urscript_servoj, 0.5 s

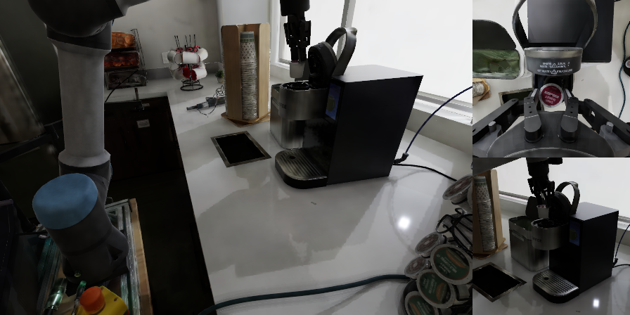R joints -187 -73 60 -86 -92 10, 656 51 379, 16 -5 -99, -29 -96 0, 47. Camera 180 -524 469, 36 79 -50, 90 -44 -5
servoj([-3.2571, -1.2729, 1.0470, -1.5095, -1.6030, 0.1737])
rq_move(115)

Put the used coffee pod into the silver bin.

servoj([-3.2119, -1.3021, 1.0106, -1.4481, -1.6111, 0.2170])
rq_move(142)
